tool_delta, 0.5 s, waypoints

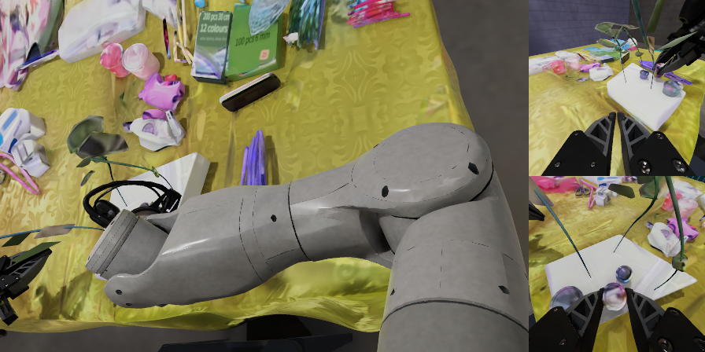R -450 620 201, -54 74 40, 60 0 80, 26. L -654 603 166, 63 46 63, 71 1 -71, 3. Camera 704, -35 86 36, 93 37 0

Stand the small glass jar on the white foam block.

R496500512500500499513 L495478518487499506499
